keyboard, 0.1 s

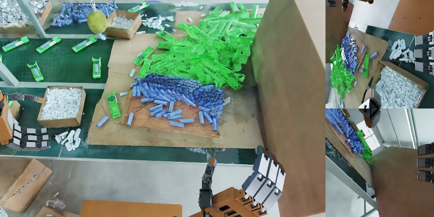R 212 726 251, 2 34 94, -100 0 2, 114, tips -129 -30 147, -226 -162 111, -204 -195 108, -176 -221 96. L -530 727 484, 85 22 49, 26 62 -74, 115, tips -134 41 141, -207 170 110, -183 201 109, -152 224 98. Camera 884, -2 83 56, 100 3 0

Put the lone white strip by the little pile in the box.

L> d2 f7 s3 i1 e5 x1
